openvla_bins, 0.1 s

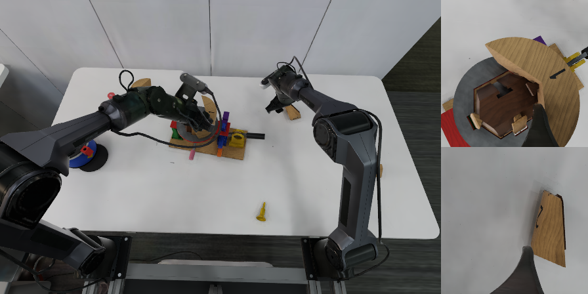R 255 -164 836, 35 14 92, 81 -55 -23, 60. L -54 -87 664, 44 4 90, 76 52 -39, 48. Camera 765, 2 -44 -90

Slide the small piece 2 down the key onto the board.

131 130 135 127 127 128 157 128 128 128 128 128 128 124
